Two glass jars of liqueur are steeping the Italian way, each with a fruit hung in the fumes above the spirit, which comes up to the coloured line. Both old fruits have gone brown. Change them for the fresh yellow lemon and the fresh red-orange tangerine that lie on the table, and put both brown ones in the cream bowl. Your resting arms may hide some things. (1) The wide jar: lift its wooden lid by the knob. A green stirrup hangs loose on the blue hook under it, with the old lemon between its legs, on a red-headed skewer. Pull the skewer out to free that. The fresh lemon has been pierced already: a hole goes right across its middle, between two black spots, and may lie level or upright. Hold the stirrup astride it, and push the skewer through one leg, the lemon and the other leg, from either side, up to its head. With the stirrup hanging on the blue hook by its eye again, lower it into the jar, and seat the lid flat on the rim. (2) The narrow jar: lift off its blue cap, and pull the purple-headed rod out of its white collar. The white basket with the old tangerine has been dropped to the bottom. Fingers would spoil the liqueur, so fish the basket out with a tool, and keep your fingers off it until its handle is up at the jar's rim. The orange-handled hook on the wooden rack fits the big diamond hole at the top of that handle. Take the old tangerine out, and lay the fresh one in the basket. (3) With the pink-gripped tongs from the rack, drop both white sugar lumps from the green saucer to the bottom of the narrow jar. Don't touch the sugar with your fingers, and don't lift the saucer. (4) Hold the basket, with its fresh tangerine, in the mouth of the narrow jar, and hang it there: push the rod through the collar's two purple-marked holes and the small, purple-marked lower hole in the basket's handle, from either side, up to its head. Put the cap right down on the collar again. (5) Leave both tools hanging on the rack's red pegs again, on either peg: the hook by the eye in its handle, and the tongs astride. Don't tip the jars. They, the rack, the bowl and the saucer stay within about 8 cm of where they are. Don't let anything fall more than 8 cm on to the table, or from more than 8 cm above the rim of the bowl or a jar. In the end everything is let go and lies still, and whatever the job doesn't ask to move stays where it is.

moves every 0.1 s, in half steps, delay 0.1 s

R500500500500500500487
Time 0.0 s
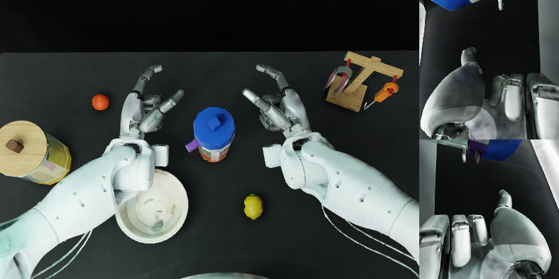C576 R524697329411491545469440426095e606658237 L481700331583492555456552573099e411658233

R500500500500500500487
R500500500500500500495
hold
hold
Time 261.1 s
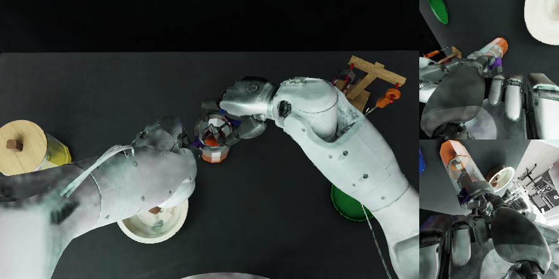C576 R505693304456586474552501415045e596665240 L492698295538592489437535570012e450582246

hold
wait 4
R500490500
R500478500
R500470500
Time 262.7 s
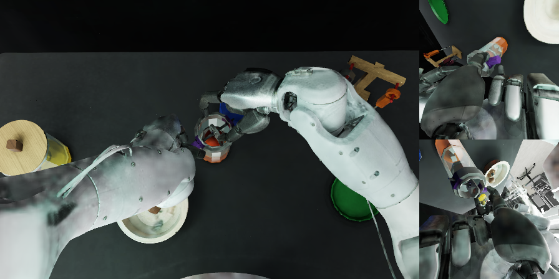C576 R505683304456586474552501415048e597663241 L491696295538592489437534569036e449581245

L488480499
Re508490502 L484484501
Re508488502 L478486503
L476486502
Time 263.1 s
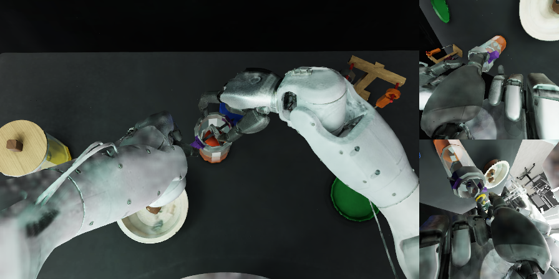C576 R505683304456586474552501415048e597662242 L488692295538592489437534569036e447578242

L476486500
L480488501
L478492503
L474494502
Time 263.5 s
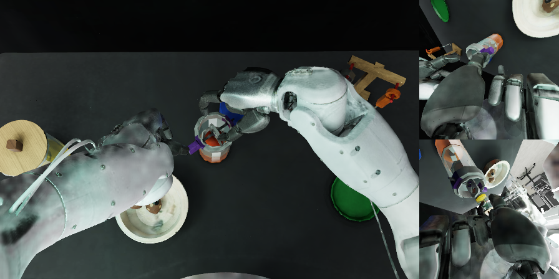C576 R505683304456586474552501415048e597662242 L483690296538592489437534569036e444576240

L474494502
L476494502e497492492
L476494502e499492492
L478496503
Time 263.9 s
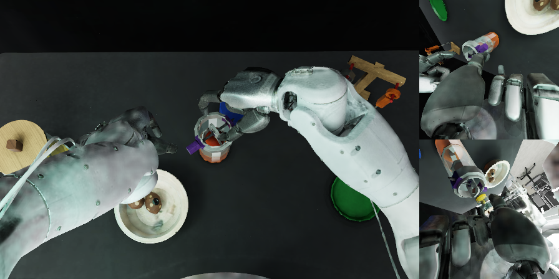C576 R505683304456586474552501415048e597661242 L477688296538592489437534569036e442574238

L482496501
L484496501
L486496501
Re506490502 L486496501
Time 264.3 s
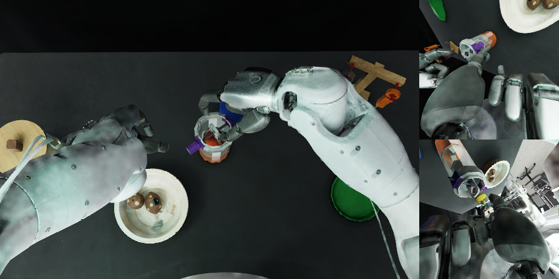C576 R505683304456586474552501415048e597661242 L473688297538592489437534569036e440574237

Re506490502 L488498501
L490498501
L490498501
L490498501
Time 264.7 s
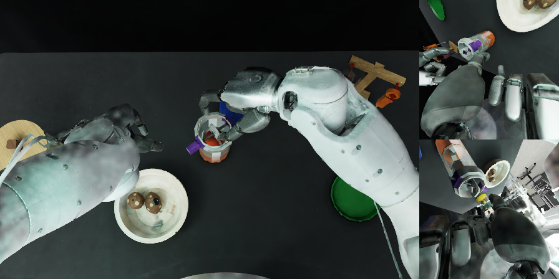C576 R505682304456586475552501414048e598660242 L471687297538592489437534569036e439573236

L492498499
L494498500
L494498500
L494498502
